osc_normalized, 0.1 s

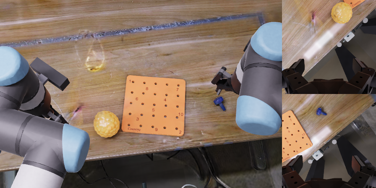R 325 -247 310, 1 -1 -100, -67 -74 0, 85. L 350 229 292, 0 -4 -100, -70 -72 3, 85. Camera 26 36 1137, 39 -5 -92, -14 -99 0

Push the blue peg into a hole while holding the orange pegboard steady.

[0.000, 0.000, 0.000, 0.000, 0.000, 0.000, -1.00, 0.156, -0.178, -0.081, -0.073, -0.003, -0.149, -1.00]
